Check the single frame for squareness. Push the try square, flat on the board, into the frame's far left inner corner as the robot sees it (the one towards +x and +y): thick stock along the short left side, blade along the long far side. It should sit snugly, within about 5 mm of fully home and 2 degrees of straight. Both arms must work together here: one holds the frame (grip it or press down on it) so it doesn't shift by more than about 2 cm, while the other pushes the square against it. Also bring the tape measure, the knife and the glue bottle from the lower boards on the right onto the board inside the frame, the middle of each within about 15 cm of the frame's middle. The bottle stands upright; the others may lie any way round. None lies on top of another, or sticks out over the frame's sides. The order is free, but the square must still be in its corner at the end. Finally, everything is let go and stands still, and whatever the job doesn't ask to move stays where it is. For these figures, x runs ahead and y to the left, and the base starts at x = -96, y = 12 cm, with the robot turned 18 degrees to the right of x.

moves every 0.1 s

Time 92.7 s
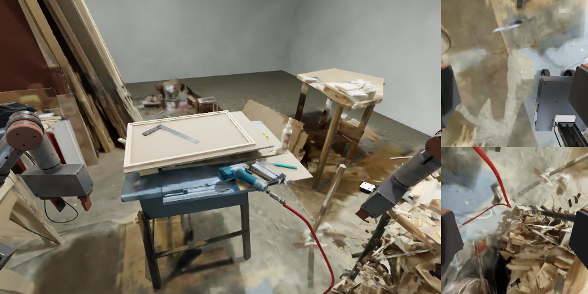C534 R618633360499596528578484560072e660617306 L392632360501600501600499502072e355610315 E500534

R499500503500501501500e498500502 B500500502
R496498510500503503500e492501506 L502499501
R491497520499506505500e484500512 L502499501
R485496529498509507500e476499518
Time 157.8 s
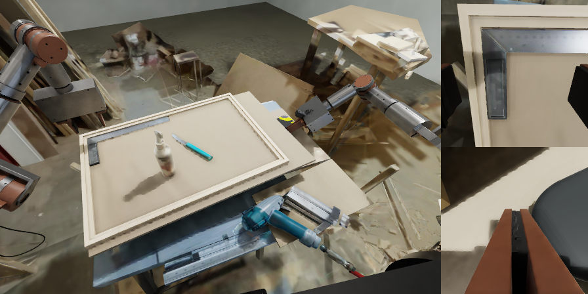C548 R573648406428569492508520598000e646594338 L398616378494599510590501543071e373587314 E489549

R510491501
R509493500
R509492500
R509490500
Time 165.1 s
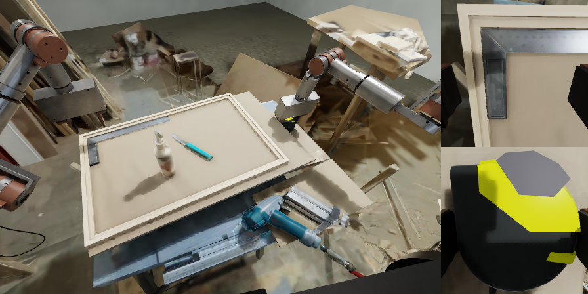C548 R573651419494598519594499533070e631583349 L398616378494599510590501543071e373587314 E489549

R500500500500500500488
R500500500500500500491
R500500500500500500491
R500500500500500500491
R500494500
R500489500
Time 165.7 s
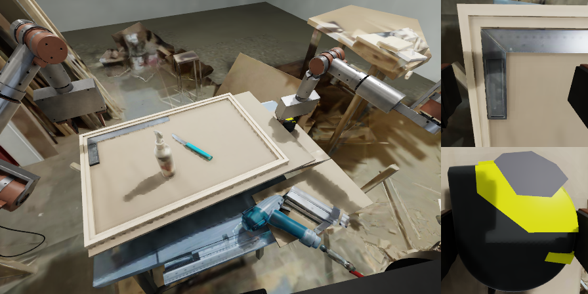C548 R574650418495598519594499533069e631583349 L398616378494599510590501543071e373587314 E489549

R500487500
R499486500
R499486501
R500486501
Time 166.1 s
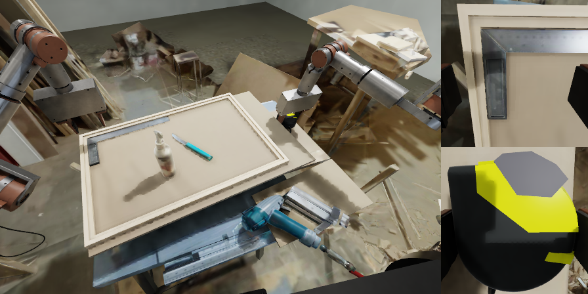C548 R574644419495598519594499533069e631580350 L398616378494599510590501543071e373587314 E489549

R500486501
R500487500
R500486500
R500486501
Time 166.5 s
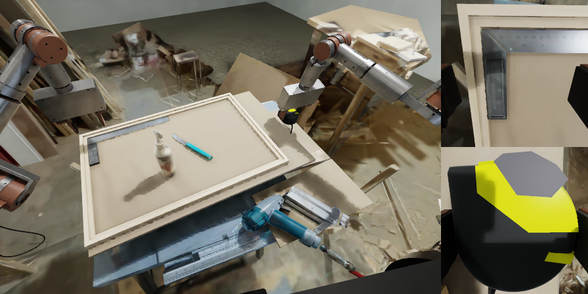C548 R574639419495598519594499533069e632578350 L398616378494599510590501543071e373587314 E489549

R499486501
R500486501
R500486501
R499487500
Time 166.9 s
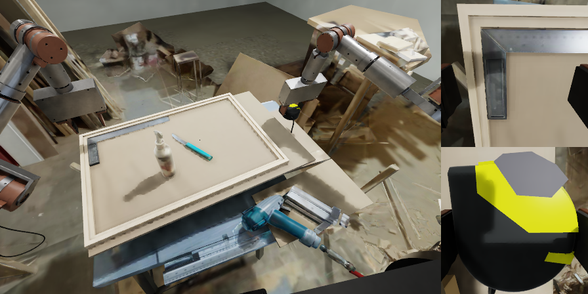C548 R574633419495598519594499533069e631575351 L398616378494599510590501543071e373587314 E489549

R500486500
R500486501
R500486501
R499486500
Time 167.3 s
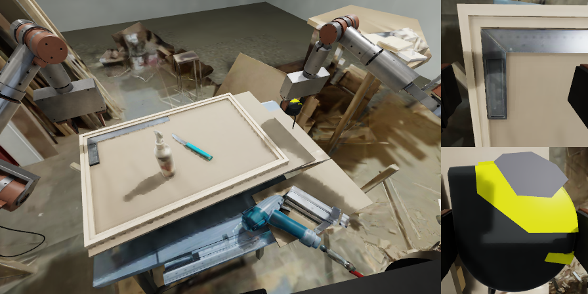C548 R574627419495598519595499533069e631572352 L398616378494599510590501543071e373587314 E489549

R499486500
R499486501
R500486501
R500486501
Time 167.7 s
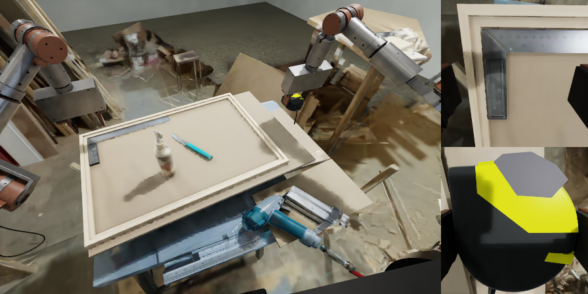C548 R574621419495598519595499532069e631570352 L398616378494599510590501543071e373587314 E489549

R500486500
R500486500
R499486501
R499486501
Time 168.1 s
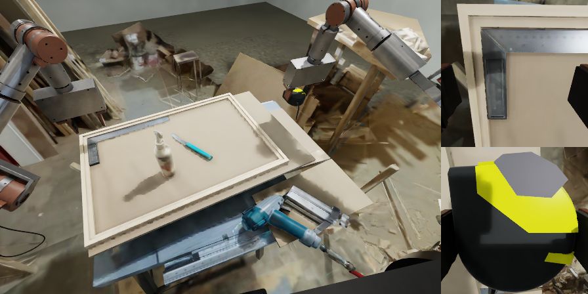C549 R574615419495598519595499532069e630567353 L398616378494599510590501543071e373587314 E489549

R500492500
R500498500
hold
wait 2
R490502499500498500490e493501502
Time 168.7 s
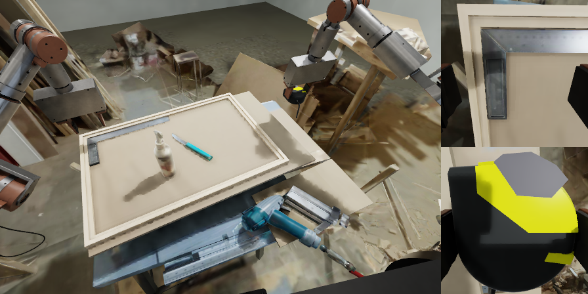C549 R573614419495598519594499533069e628566353 L398616378494599510590501543071e373587314 E489549

R462507497499493501490e475503506
R427513490499487501490e451505509
R399516480499482501490e432506507
R386517468499478501490e421505502
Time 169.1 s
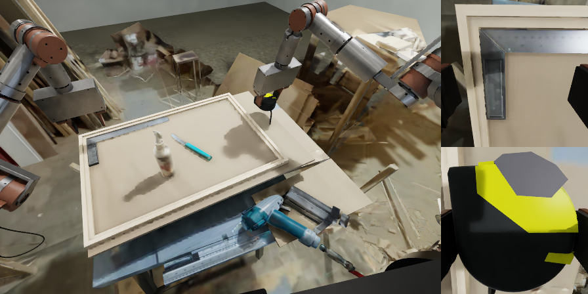C549 R540620413489598516585501552069e607568356 L398616378494599510590501543071e373587314 E489549

R379516456500477501490e415503494
R388514449500478500490e418501487
R403510447501480499490e427499482
R424506452501484499490e443498482
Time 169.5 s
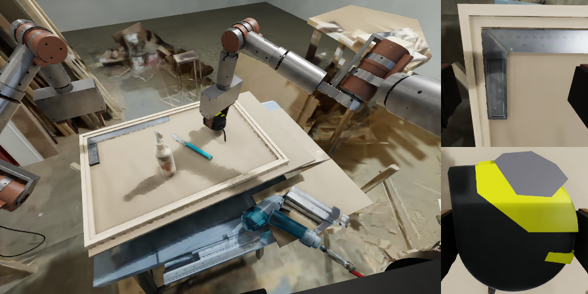C549 R495625393485598513565500576069e576569352 L397616378494599510590501543071e372587314 E489549

R455503468501490500490e466498487
R483501487501496500490e488500495
R498500498
hold
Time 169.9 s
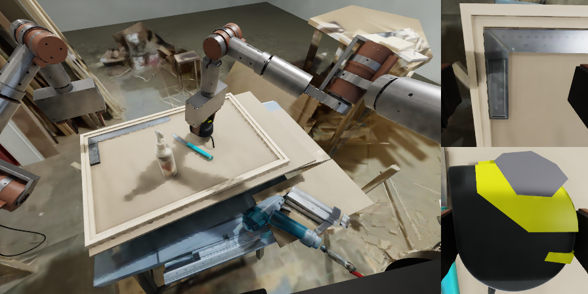C549 R488626388484598513561499580069e569569349 L398616378494599510590501543071e373587314 E489549

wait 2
R499506500
R499510501
R500509500
R500507499
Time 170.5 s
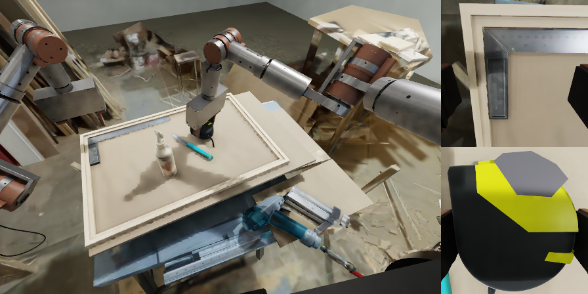C549 R488629388485598513561499579069e569570349 L397616378494599510590501543071e373587314 E489549

R500506499
R500505500
R500503500499500500514
hold
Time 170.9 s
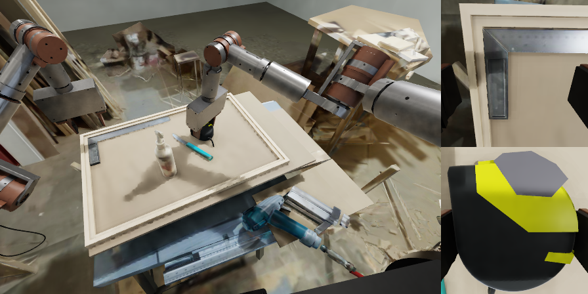C549 R488630388485598512561499580070e569571348 L397616378494599510590501543071e373587314 E489549

hold
hold
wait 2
R499495500
R500489500
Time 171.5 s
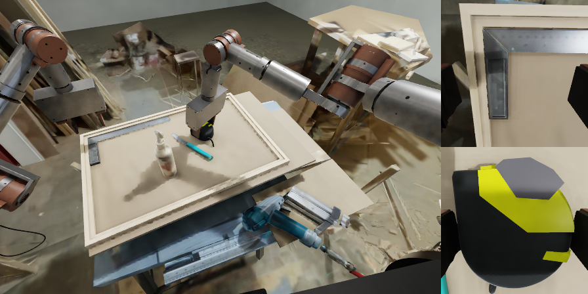C549 R488629388485598513561499580071e569570349 L397616378494599510590501543071e373587314 E489549

R500487501
R500487501
R500487500
R500488500
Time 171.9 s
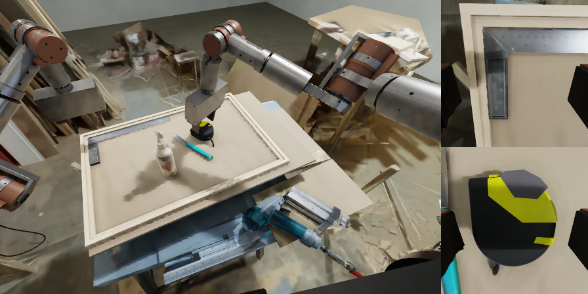C549 R488624388485598513561499580071e568567349 L397616378494599510590501543071e373587314 E489549

R500488500
R499488500
R499488501
R500487500
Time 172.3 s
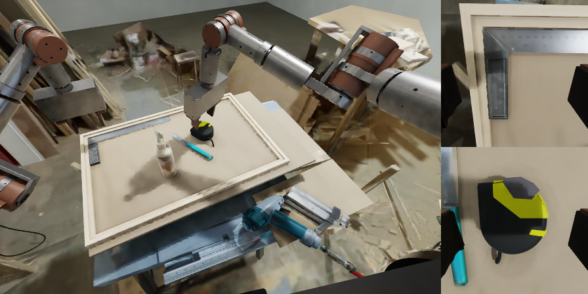C549 R488618388485598513561499580071e568564349 L397616378494599510590501543071e373587314 E489549

R500487500
R500488500
R500487500
R500487501
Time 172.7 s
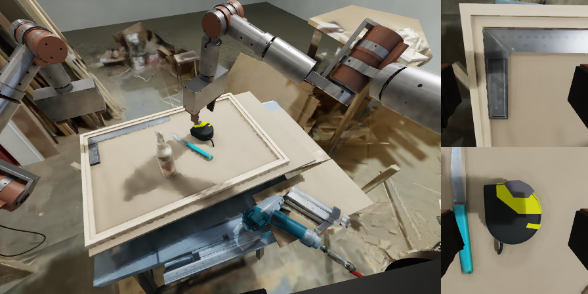C549 R488613388485598513561499579071e567561349 L397616378494599510590501543071e373587314 E489549

R499493501
R499498500
hold
hold
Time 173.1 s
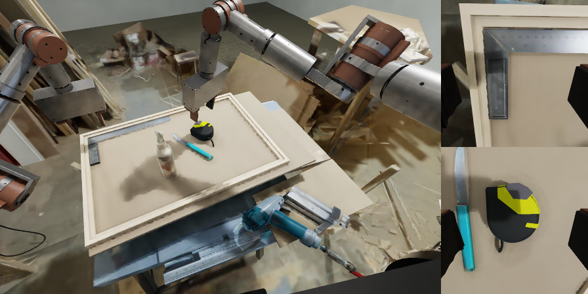C549 R487611389484598513561499579071e567560349 L397616378494599510590501543071e373587314 E489549

hold
hold
hold
hold
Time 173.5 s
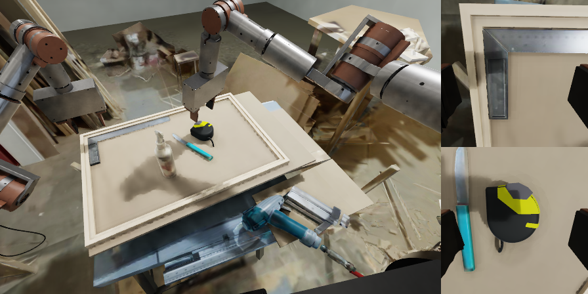C549 R487611389484598513561499579071e567560349 L397616378494599510590501543071e373587314 E489549

hold
hold
hold
hold
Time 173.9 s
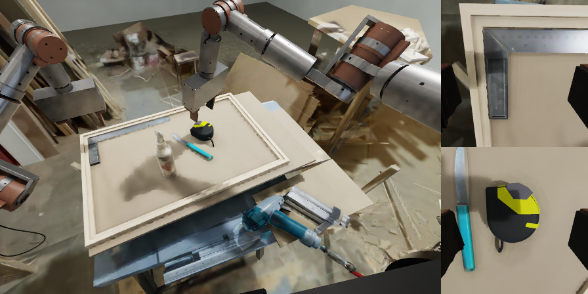C549 R487611389484598513561499579071e567560349 L397616378494599510590501543071e373587314 E489549

hold
hold
hold
hold
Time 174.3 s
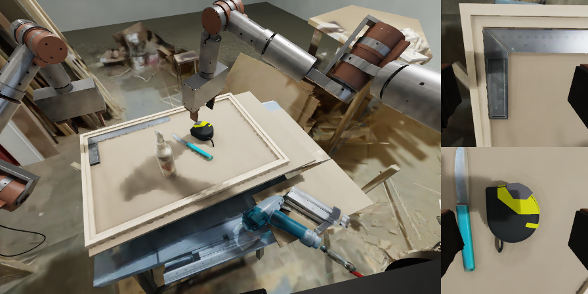C549 R487611389484598513561499579071e567560349 L397616378494599510590501543071e373587314 E489549

done
